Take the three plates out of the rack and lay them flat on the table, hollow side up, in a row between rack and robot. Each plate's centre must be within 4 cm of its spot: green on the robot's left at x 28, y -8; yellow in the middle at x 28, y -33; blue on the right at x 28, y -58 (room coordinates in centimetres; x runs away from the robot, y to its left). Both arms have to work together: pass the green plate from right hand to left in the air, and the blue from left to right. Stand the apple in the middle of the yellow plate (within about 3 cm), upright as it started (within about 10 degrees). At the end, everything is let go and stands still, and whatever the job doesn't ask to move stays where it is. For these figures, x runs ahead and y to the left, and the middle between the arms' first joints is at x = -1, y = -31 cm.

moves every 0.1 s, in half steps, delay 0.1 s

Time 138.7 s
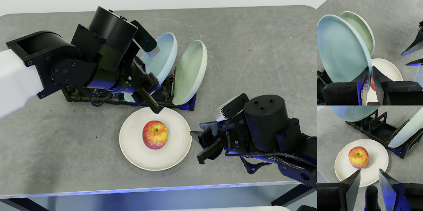C555 R525622322440562551575520563031 L502601336552573543555510417006

R547478482466510505500 L490516456523526527494
R543476484466510505500 L488518455523526527494
R535478486466510506500 L486518455523526527494
R531480485466508506500 L486516457521528527494
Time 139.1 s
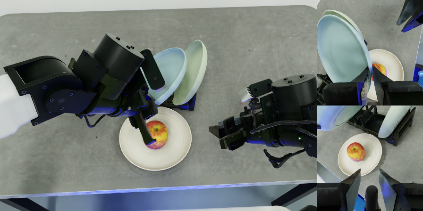C555 R534616321442570542579535551031 L501606326548576544536528411006

R525480487468508505500 L484516459521528527494
R519478487468508505500 L484516461523526529494
R513480489468510505500 L482514461523526529494
R506480490468510507500 L482514463521526527494
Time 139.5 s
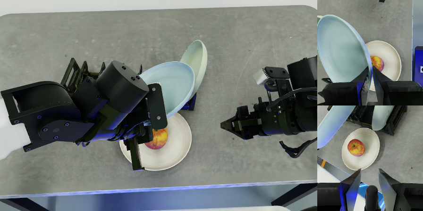C555 R539612319442576531581547537031 L499609318543578545514544411006

R500482492466510506500 L482512465521526527494
R496482492466512506500 L482512465521526527494
R488482491468512507500 L481510469521526527494
R486484493472510507500 L483508473519522525494
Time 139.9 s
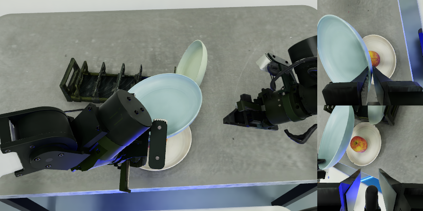C555 R539609319441579519581555520031 L497612310538579547490554417006

R488490495478508505500 L485504481515516519494
R486492495480508503500 L487502485513514515494
R484490495482506503500 L487500487513512515494
R484490497484506503500 L489500487511512515494
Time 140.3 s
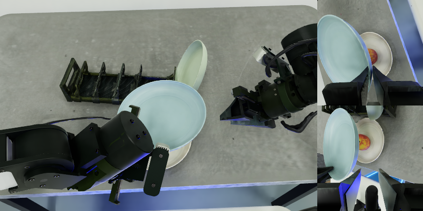C555 R537607319440580511580559508031 L495614306535579550474559424006

R486492497486506503500 L488502489509510512494
R486492497486506503500 L488502491510508510494
R484492497486504503500 L488500491510508510494
R486494495488504503500 L488498491510508510494
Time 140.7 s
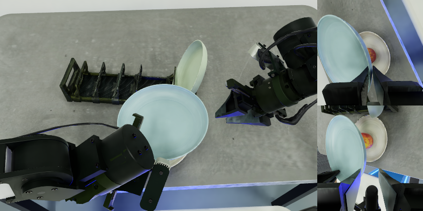C555 R534606319439579506579561500031 L494615304534579551464561429006

R492496496494502502500 L490498496506504506494
R498496496 L492498502
R500496496 L494496504
R500498496 L494496502
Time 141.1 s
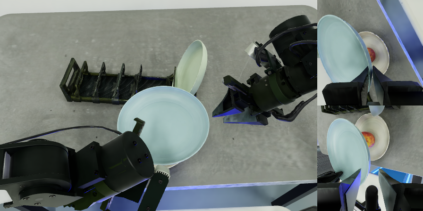C555 R533605319439579504579561497031 L494615302533579552460562432006

L494496502
L494496502
L496498502
hold
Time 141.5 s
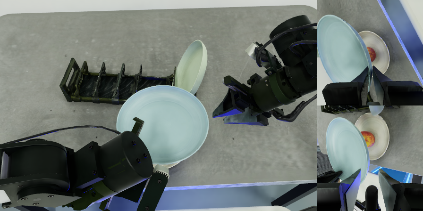C555 R533605319439579504579561497031 L494615303533579552461562432006

hold
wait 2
R490508502498504498500
R480518503498506498500
R476528507500506496500
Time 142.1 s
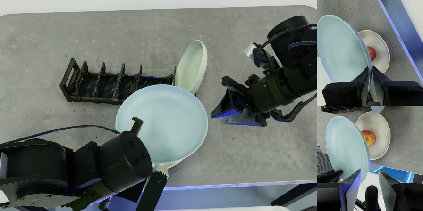C555 R531605318439579503579561496031 L493614303533578553461562432006

R480528509500506496500
R484524509500506496500
R488522509500506496500
R492518508
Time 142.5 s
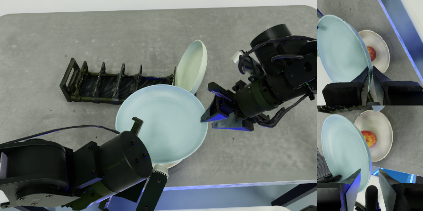C555 R527610319440580504579560493031 L493614303533578553461562432006

R494516508
R494516508
R492518506
R494516506
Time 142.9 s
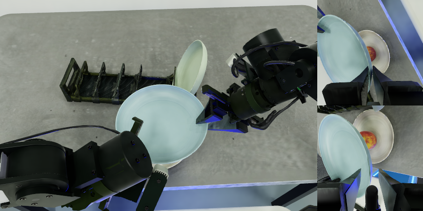C555 R525612319440580504580560492031 L493614303533578553461562432006

R496512506502502498469
R498510506502502498469
R502508506502502498484
R500504504502500500494
